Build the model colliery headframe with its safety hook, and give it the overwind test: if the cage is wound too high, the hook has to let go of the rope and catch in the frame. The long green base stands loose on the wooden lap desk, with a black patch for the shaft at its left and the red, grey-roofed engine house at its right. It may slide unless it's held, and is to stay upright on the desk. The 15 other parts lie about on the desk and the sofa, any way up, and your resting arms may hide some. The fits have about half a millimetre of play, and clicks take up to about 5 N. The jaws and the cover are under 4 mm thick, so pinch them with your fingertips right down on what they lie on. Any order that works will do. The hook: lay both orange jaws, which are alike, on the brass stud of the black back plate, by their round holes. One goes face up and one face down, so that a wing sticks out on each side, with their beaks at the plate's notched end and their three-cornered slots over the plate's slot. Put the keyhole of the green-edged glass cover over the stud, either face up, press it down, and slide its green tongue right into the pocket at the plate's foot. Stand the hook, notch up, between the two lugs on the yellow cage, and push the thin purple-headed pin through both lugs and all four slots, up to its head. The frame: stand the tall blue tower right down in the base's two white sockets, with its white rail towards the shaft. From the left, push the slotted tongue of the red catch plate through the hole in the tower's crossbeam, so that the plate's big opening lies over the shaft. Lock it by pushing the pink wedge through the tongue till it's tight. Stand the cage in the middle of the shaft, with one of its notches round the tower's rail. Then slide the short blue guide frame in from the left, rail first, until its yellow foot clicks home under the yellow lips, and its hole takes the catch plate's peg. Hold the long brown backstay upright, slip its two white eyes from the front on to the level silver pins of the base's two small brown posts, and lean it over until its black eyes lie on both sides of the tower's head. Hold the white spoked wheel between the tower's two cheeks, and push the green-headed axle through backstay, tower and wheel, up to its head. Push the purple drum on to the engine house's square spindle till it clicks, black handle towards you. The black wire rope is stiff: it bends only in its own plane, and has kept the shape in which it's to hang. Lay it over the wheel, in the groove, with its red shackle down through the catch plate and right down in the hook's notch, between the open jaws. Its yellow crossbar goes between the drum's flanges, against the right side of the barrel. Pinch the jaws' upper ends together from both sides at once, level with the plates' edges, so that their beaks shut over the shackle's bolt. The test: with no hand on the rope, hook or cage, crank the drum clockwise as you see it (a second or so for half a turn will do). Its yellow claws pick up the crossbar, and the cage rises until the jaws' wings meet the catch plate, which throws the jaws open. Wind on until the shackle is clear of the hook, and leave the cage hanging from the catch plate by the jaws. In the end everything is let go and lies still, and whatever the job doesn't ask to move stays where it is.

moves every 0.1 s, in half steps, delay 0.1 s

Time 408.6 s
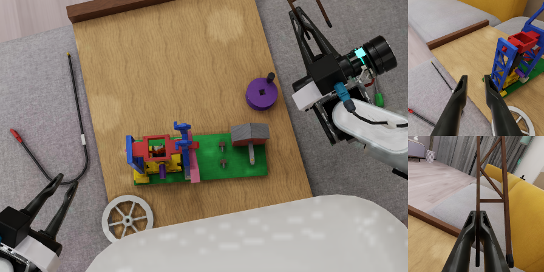C579 R526627317454491588583459539003e579617255 L451651265541534585590500456018e421612195

R446410457560468491497e495490507
R447418448562468489497e495490509
R451426438565468487497e495490509
R454436432565468485497e495490507
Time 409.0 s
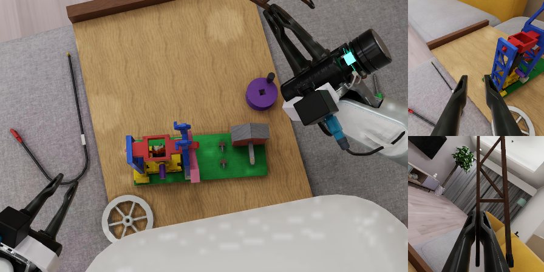C579 R515609307434460563570436532003e578615257 L451651265541534585590500456018e421612195

R454446426565468483497e495490507
R459456421563468481497e495490507
R464468420563470481497e495490507
R469482423563472481497e495488507
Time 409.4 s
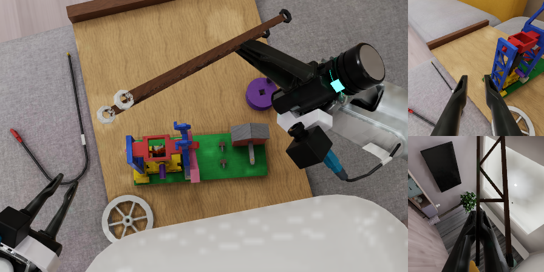C579 R506598291417449522554417511003e577613258 L451651265541534585590500456018e421612195

R473494423564472477497e493488507
R478506430564474477497e495488507
R483514437562476477497e493490507
R486524445560478475497e495490507
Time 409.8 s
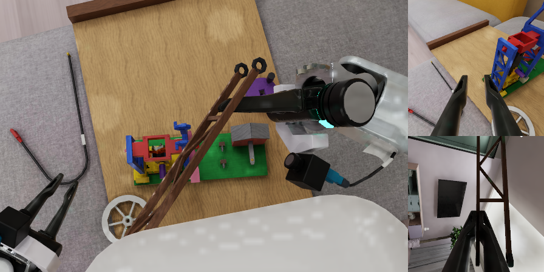C579 R500598275409463482541411478003e576610260 L451651265541534585590500456018e421612195

R491528454560482475497e495488505
R493534465560484475497e495488505
R496536475558486474497e495488505
R498536486554490474497e495488505
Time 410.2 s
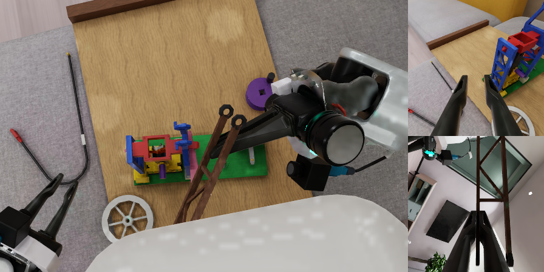C579 R499605266409494459529422445003e575608261 L451651265541534585590500456018e421612195

R503536494552492475497e495490505
R504534503552494475497e495490503
R504532511550496477497e495490505
R506528515546498479497e495490503
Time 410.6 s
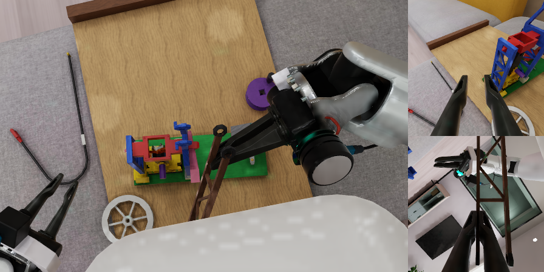C579 R499613265413528459520444419003e574606262 L451651265541534585590500456018e421612195

R507524519544500478497e495490503
R507518523541500480497e495490503
R506514525537502483497e495492503
R506510527535504485497e495494503
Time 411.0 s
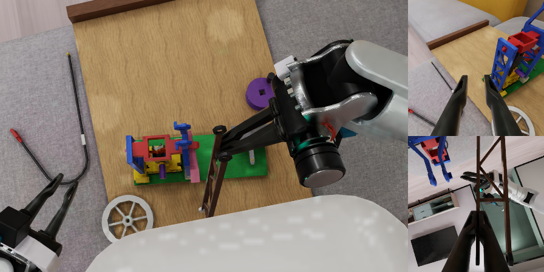C579 R501618270420552471514470406003e573604263 L451651265541534585590500456018e421612195

R506508527530504486497e496494501
R506504525528504488497e498494502
R507502523524504489497e498494502
R505500519519502493497e498494502
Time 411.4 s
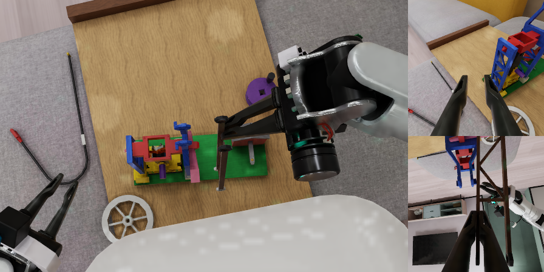C579 R502620275425565486509490401003e572603263 L451651265541534585590500456018e421612195

R504500515515502494497e498496502
R502500510511502496497e498498502
R501498506507502497497e498498500
Re500500500
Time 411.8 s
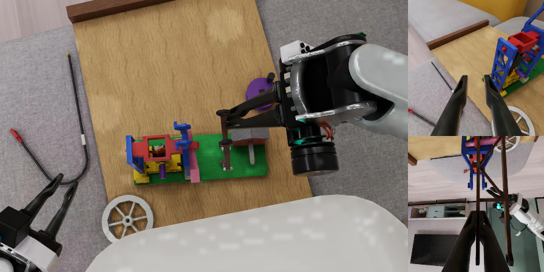C579 R503620278428569494508499400003e572602263 L451651265541534585590500456018e421612195

hold
hold
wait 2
R498512502e500506500
R497542506500502500497e500520498
